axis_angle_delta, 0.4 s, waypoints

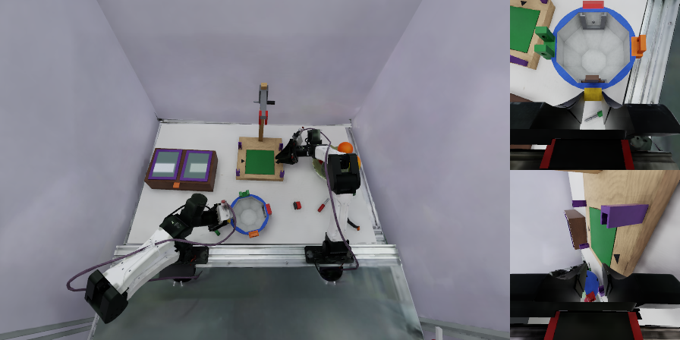R 454 -118 77, 21 90 -38, -2 -38 -92, 34. L 133 129 92, 25 -78 -58, -97 -24 -10, 34. Camera -132 25 973, 50 -2 -87, -1 -100 2

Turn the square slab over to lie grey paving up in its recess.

right position: 0.0 0.0 0.0; gripper: 3.4
left position: -0.7 0.1 0.1; rotation: -0.25 0.21 -0.95 2.1; gripper: 0.0
